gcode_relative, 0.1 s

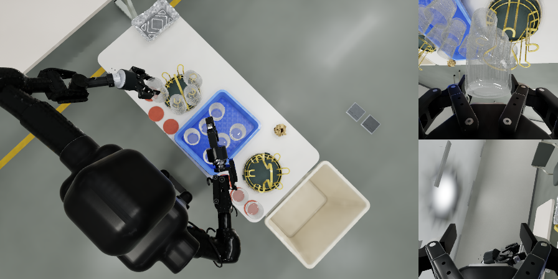R 363 4 404, 51 83 24, 22 14 -97, 86. L 312 269 297, 53 -40 -74, 37 90 -22, 68. Camera 211 -150 1388, 9 9 -99, 72 -70 0

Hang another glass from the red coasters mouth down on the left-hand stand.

T1 G91 G1 X0.0 Y0.0 Z0.0 A0.0 B0.0 C0.0 S87.4
T2 G91 G1 X-1.3 Y4.3 Z-6.1 A2.3 B-0.6 C-0.2 S55.2
